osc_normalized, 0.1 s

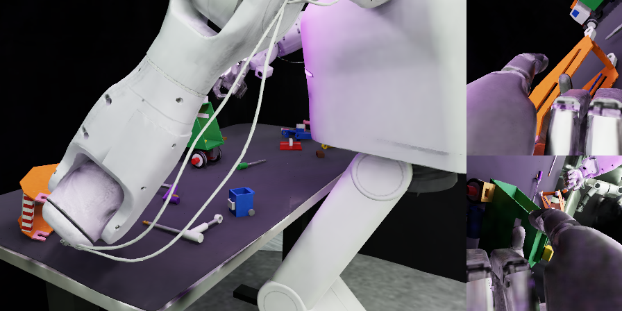R 484 -113 182, -49 69 -53, -82 -15 56, 14, tips -36 -84 196, -33 -102 193, -18 -75 99, 1 -78 91, 19 -87 80. L 355 458 114, 45 -86 24, 39 -5 -92, 24, tips -43 79 196, -41 110 196, -17 75 101, 3 76 93, 21 82 84. Camera -227 922 338, 54 -80 -26, -83 -56 0

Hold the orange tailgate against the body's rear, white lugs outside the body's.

[0.000, 0.000, 0.000, 0.000, 0.000, 0.000, 0.65, 0.000, 0.000, 0.000, 0.000, 0.000, 0.000, 0.000, 0.000, 0.000, 0.000, 0.000, 0.000, 0.000, 0.000, 0.000, 0.027, 0.020, -0.015, -0.003, 0.009, 0.023, 0.44, 0.000, 0.000, 0.000, 0.000, 0.000, 0.000, 0.000, 0.000, 0.000, 0.000, 0.000, 0.000, 0.000, 0.000, 0.000]
